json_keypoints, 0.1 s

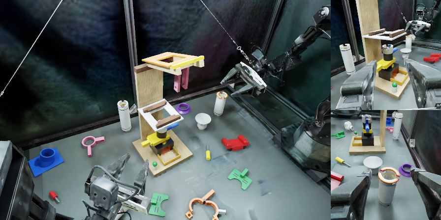R 292 -316 126, 1 99 -15, 99 0 10, 60. L 111 108 150, 67 -72 17, -73 -68 0, 45. Camera -225 189 633, 67 -32 -67, -42 -91 1
{"right": {"points": [290.7, -434.5, 144.4, 252.2, -316.2, 121.7, 331.9, -315.8, 130.1]}, "left": {"points": [30.8, 194.6, 130.5, 87.1, 85.5, 150.5, 135.0, 129.7, 150.3]}}

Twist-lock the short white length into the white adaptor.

{"right": {"points": [292.2, -441.2, 131.1, 252.9, -322.1, 113.5, 333.8, -322.1, 120.1]}, "left": {"points": [30.9, 194.5, 130.4, 87.3, 85.5, 150.5, 135.1, 129.7, 150.4]}}
